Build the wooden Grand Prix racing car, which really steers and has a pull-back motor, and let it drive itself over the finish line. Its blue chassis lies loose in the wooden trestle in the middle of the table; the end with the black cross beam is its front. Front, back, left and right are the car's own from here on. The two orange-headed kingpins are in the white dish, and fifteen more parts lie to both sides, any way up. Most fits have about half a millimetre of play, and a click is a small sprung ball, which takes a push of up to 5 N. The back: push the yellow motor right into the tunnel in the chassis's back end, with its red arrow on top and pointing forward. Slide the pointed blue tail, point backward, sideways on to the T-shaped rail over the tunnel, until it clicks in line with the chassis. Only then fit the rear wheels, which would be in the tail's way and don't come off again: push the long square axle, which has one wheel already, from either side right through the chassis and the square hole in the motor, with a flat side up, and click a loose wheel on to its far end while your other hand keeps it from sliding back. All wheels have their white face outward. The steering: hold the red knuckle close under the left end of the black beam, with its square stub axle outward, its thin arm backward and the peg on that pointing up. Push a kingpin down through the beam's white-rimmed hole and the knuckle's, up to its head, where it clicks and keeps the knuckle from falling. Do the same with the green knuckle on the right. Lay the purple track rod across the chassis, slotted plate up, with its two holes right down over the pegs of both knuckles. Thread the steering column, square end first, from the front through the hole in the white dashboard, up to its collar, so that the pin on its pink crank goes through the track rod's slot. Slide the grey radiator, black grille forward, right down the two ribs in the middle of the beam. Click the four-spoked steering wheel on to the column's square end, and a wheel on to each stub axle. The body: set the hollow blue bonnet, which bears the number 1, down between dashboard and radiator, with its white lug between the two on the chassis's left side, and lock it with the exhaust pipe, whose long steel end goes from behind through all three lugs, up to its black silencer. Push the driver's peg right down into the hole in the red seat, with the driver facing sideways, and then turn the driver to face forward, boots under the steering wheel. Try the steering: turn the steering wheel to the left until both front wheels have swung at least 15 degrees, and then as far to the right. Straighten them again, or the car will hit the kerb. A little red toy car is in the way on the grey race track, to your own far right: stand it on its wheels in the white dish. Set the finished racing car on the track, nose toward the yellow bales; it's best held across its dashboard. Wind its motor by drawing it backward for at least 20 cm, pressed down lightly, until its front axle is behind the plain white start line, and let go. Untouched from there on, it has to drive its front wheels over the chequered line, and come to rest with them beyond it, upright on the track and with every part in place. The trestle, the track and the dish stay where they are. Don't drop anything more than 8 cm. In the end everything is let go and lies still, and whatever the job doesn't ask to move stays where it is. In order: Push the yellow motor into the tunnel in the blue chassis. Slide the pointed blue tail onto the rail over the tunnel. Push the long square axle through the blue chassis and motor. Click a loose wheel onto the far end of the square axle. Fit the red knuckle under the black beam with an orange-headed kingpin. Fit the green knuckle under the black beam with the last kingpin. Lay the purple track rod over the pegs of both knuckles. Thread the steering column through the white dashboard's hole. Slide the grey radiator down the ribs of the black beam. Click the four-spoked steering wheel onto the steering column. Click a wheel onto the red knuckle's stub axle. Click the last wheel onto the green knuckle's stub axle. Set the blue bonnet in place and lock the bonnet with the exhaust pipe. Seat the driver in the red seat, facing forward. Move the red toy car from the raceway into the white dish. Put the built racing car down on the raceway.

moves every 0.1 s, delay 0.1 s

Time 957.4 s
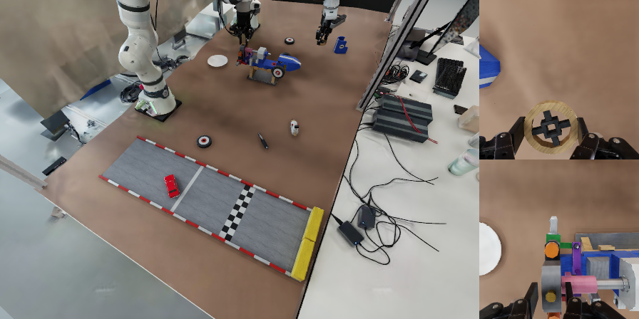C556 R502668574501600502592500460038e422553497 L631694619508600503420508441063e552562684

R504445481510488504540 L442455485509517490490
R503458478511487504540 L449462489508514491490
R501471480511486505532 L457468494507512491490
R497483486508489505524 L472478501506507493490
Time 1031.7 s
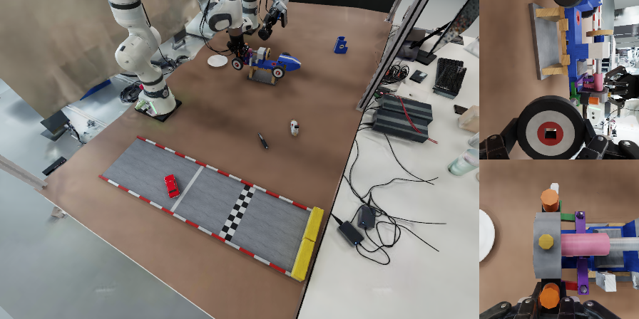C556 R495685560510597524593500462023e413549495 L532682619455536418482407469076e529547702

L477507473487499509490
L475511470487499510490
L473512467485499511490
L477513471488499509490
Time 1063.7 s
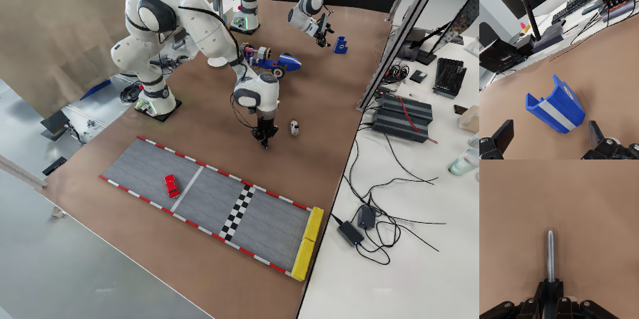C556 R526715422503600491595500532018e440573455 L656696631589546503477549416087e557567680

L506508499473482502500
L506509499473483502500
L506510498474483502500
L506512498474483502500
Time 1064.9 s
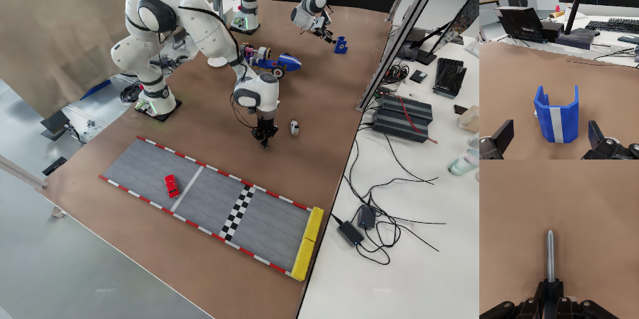C556 R526715422503600491595500532018e440572455 L660696632588546505503505400087e560569682

L506519494495496503500e513514496
L504517494495497503500
L504516494496497503500
L505515495496497502500
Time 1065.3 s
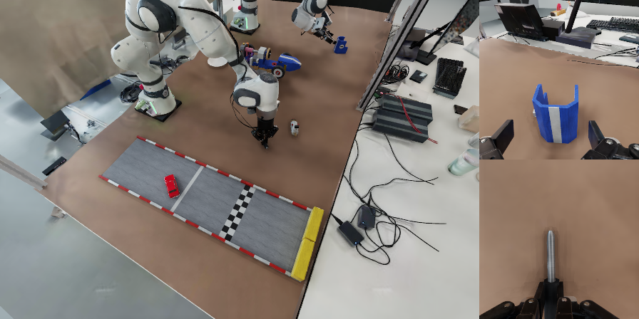C556 R526715422503600491595500532018e440572455 L661697632588547505504503400087e562570682

L504515495497497502500
L503514495497498502500
L502512497498498502500
L501507498
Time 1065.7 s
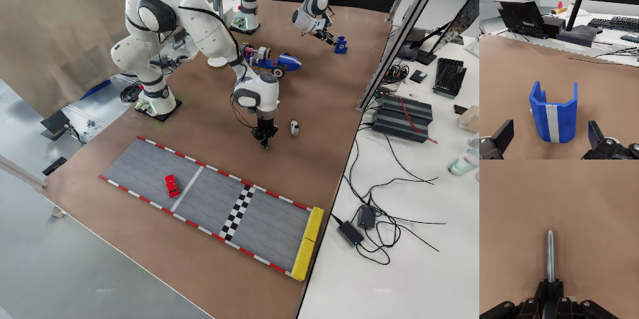C556 R526715422503600491595500532018e440572455 L662700631588548506506501400087e563571681

L500502499
hold
L498497500
L498498500
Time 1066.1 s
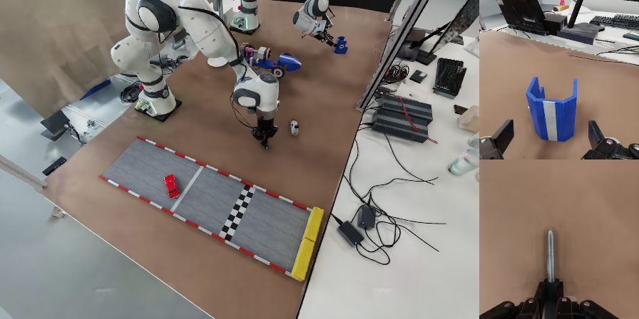C556 R526715422503600491595500532018e440572455 L662701631587549506507500400087e564573680

L498498501
L498497501
L499497502
L499497502
L499497502
L499497502
L499498502
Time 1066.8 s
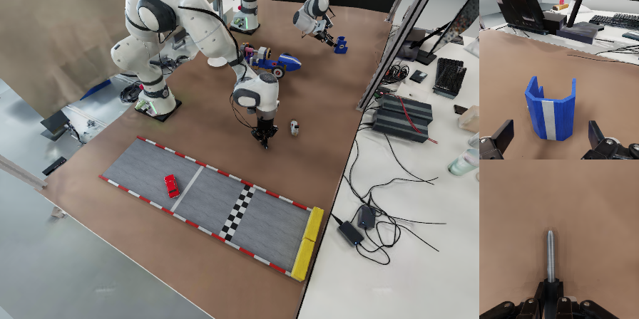C556 R526715422503600491595500532018e440572455 L662701630587549506507500400087e564573681

L498498502
L498499503
L498500502
L498500502
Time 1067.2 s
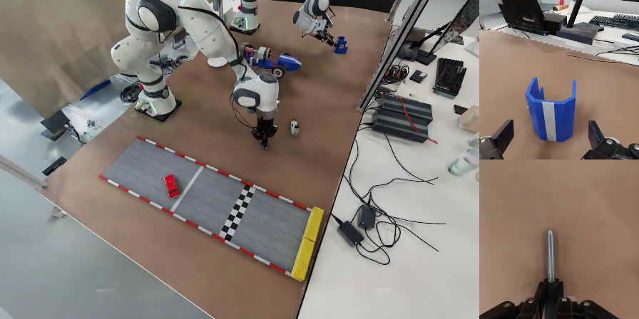C556 R526715422503600491595500532018e440572455 L662701631587549506507500400087e564572681

hold
hold
hold
hold
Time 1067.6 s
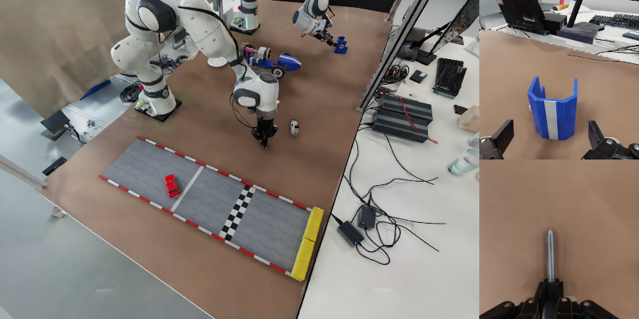C556 R526715422503600491595500532018e440572455 L662701631587549506507500400087e564572681

hold
L508507501500505501500
L514514502500509501500
L514513501500509501500
L519516500498507501500
L520518497498505501500e523517508
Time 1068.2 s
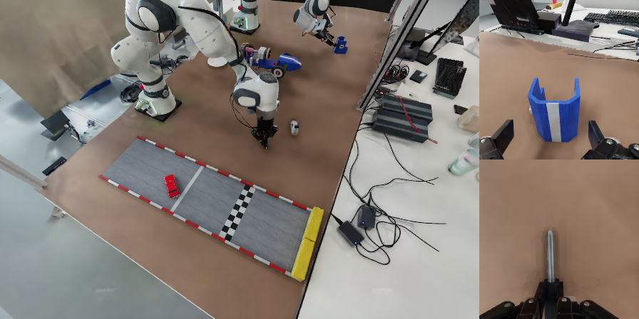C556 R526715422503600491595500532018e440572455 L664702633586550501500503400087e565573682

L521519493497505500500e525521508
L520519491497504500500
L519519491497503500500
L517517489497502500500
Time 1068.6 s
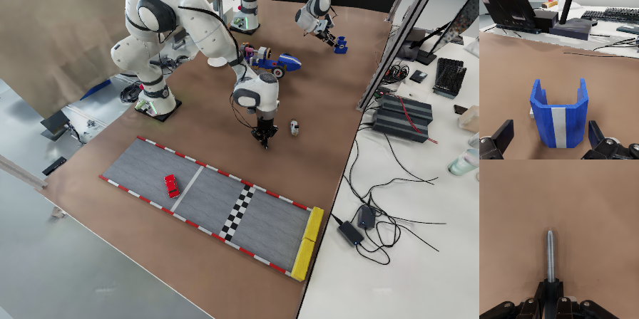C556 R526715422503600491595500532018e440572455 L667704634586550499498503400087e568574684

L516515488497502500500
L516514487497502500500e521519508
L516514488497502500500e521519510
L517514491
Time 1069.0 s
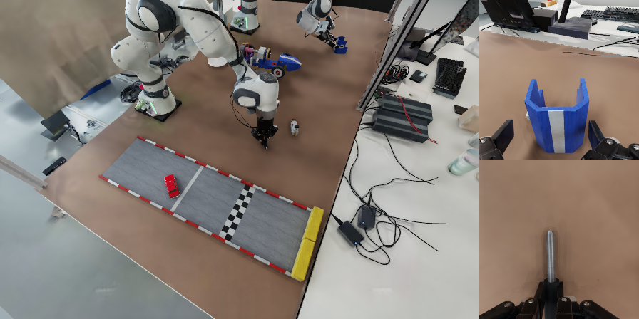C556 R526715422503600491595500532018e440572455 L669706633586551498497502400087e570577684

L517512494
L514510493
L511509491
L509508490
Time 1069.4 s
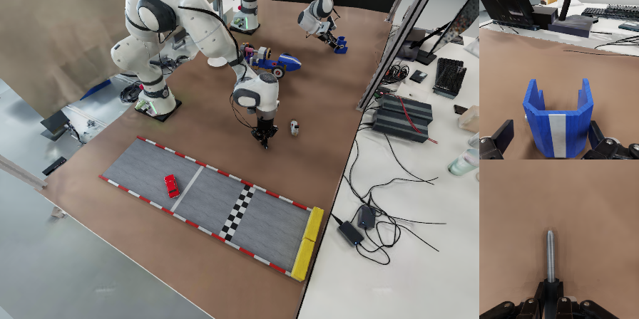C556 R526715422503600491595500532018e440572455 L671708634586551499498501400087e573578686

L509507490
L508507493
L507505497
L504503499
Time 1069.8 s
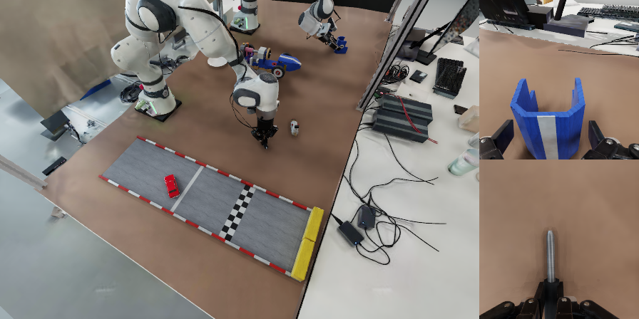C556 R526715422503600491595500532018e440572455 L673709631586551496496500400087e574580686

hold
L500498500
L499497500
L498497500
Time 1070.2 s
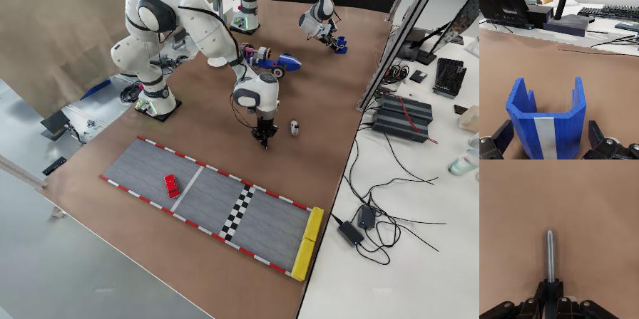C556 R526715422503600491595500532018e440572455 L674710631586550496496500400087e576582686

L498498501
L498498501500500500460
L498498501500500500460
L498498501500500500460
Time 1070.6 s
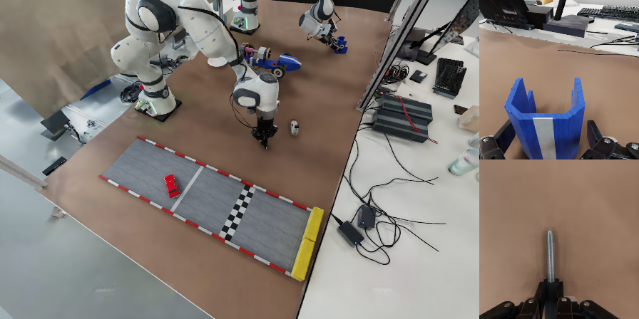C556 R526715422503600492595500532018e440572455 L674710631586550496496500400074e575582686

L498498501500500500460
L498498501500500500460
L498498501500500500460
L498498501500500500460
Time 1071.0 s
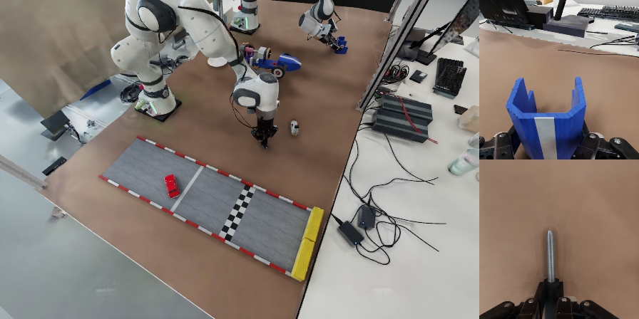C556 R526715422503600492595500532018e440572455 L674710631586550496496500400065e575582686

L498498501
L498498501
L499498501
L499498501
L500498502
hold
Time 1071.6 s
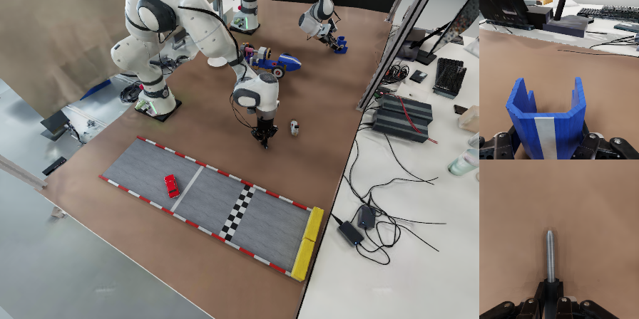C556 R526715422503600492595500532018e440572455 L673709631586550496496500400065e575581686

hold
hold
hold
hold
